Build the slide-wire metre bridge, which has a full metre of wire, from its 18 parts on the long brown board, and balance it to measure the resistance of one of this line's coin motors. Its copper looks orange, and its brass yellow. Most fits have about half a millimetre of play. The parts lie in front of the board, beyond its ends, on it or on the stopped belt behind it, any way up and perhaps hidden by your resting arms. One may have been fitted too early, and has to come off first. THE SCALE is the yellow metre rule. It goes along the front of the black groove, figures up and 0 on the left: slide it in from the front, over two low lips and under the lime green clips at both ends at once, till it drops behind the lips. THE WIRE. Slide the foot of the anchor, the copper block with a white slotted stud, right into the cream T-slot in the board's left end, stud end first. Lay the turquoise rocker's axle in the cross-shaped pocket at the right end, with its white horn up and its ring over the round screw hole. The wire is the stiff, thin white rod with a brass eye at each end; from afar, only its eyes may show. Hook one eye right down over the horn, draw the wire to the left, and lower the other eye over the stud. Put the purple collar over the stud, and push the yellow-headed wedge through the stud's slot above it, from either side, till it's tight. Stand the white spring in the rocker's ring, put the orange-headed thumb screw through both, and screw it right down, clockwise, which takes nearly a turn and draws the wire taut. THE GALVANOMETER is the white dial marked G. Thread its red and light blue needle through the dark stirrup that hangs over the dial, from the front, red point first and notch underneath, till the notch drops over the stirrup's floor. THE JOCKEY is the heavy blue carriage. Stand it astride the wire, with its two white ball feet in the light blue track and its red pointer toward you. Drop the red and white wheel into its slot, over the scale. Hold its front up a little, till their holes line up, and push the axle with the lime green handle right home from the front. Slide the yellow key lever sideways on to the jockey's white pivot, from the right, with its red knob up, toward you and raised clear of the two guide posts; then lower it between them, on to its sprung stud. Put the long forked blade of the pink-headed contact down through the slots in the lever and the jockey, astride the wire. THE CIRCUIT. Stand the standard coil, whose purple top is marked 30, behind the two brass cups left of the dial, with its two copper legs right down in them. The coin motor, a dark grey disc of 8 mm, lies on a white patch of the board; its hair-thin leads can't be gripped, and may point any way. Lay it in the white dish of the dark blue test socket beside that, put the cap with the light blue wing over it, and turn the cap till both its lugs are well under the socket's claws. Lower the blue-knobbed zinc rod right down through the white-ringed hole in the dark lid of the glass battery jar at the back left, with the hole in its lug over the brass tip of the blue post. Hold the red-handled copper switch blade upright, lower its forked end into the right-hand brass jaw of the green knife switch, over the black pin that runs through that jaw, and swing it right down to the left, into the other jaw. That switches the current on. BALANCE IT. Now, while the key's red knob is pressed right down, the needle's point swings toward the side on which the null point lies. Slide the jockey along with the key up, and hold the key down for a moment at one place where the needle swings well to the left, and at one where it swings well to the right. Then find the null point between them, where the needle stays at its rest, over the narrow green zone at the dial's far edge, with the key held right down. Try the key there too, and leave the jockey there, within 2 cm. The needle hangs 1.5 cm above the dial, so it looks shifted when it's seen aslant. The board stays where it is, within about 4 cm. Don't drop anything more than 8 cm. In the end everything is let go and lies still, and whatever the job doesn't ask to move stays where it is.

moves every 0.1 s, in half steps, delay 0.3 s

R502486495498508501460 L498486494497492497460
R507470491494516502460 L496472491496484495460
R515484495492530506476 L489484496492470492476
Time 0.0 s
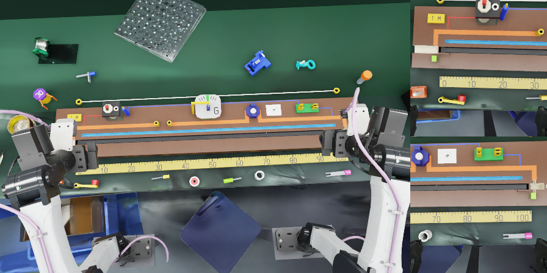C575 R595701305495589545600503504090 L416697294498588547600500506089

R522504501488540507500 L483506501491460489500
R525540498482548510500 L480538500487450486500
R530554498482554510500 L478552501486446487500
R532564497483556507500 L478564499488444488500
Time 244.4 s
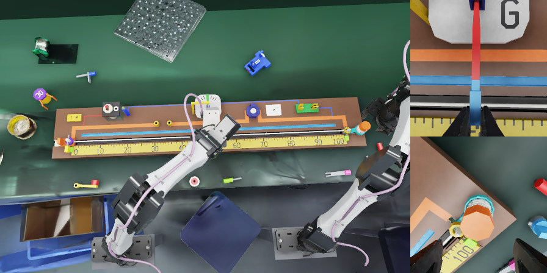C575 R645747330501600501569501428056 L505753324498588548600500504007

hold
L499498509
L499500518
L498500525
L496502526
L496502521
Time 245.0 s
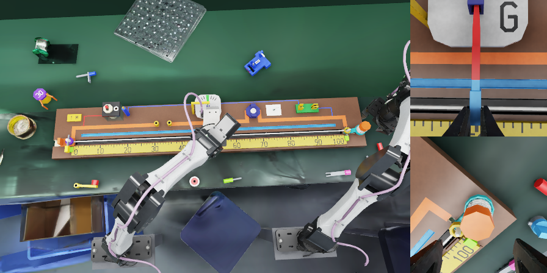C575 R645747330501600501569501428056 L505753325499588548600500504007

L496502517
L497502514
L497502514
L498502516
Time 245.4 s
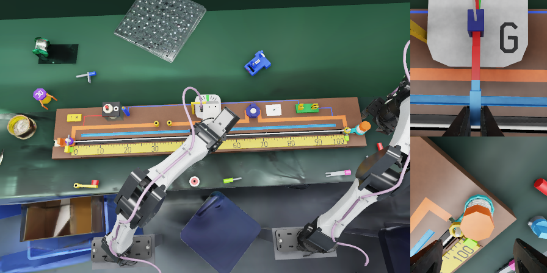C575 R645747330501600501569501428056 L505753330499587549600499504007

L496502517
L498500512
L498500510
L498502510
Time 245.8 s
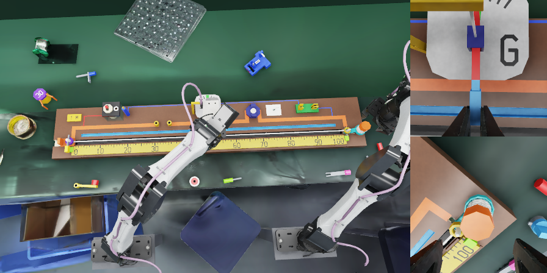C575 R645747330501600501569501428056 L505753333499588548600499504007

L498502510
L499502513
L499502513499500503494
L498500512
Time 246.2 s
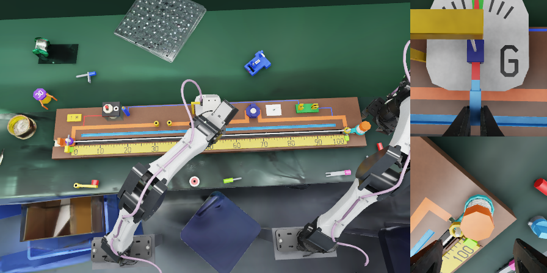C575 R645747330501600501569501428056 L505753336499587548600499504007

L499500507
hold
hold
hold
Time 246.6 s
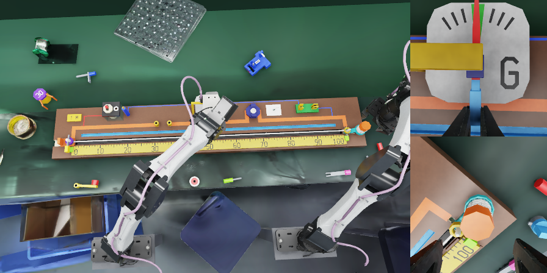C575 R645747330501600501569501428056 L505753338498588548600500504007

L499502498
L499504498
L499506498
L499508498
L499508498
L499508498
L499506498
L499506498
L499506498
L499506498
L499506498
L499506498
L499504498
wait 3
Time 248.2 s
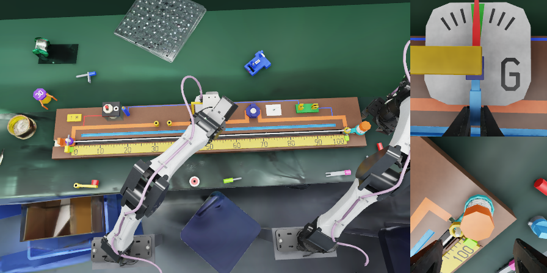C575 R645747330501600501569501428056 L505754338498588548600500504007

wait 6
L499500498500500500524
L501498497500500500524
L501494497500500500518
L505484502
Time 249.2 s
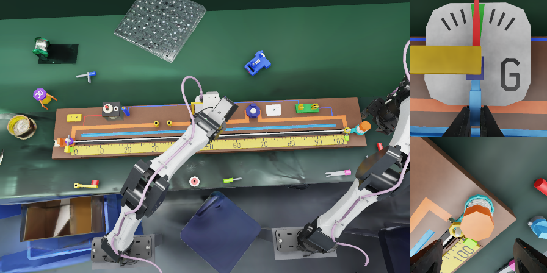C575 R645747330501600501569501428056 L505754338498587549600501504009

L505474496
L502464490
L502442484
L504420479
L507418482
L511416491508498492500
